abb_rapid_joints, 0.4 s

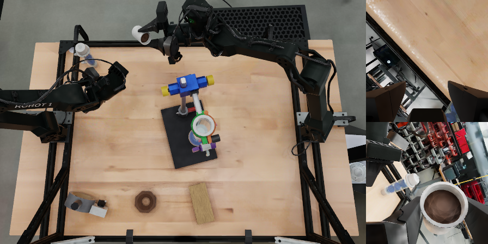R joints -30 123 95 18 -30 -69, 252 118 259, 2 98 -18, 43 15 89, 38. L joints 23 75 29 -11 -37 -98, 197 244 88, 72 -16 -68, -42 68 -60, 57. Camera -160 -3 949, 21 1 -98, 0 -100 -1
T_ROB_R: MoveAbsJ [-30.4,123.1,95.1,17.8,-29.7,-69.4], vmax, fine, tool0;
T_ROB_R: g_MoveTo 37.9;
T_ROB_L: MoveAbsJ [23.1,75.1,28.9,-11.3,-37.3,-98.5], vmax, fine, tool0;
T_ROB_L: g_MoveTo 57.5;

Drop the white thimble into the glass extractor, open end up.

T_ROB_R: MoveAbsJ [-29.2,120.2,98.0,10.7,-25.6,-62.0], vmax, fine, tool0;
T_ROB_R: g_MoveTo 0.0;
T_ROB_L: MoveAbsJ [23.6,77.9,27.0,-9.1,-44.6,-91.3], vmax, fine, tool0;
T_ROB_L: g_MoveTo 58.9;
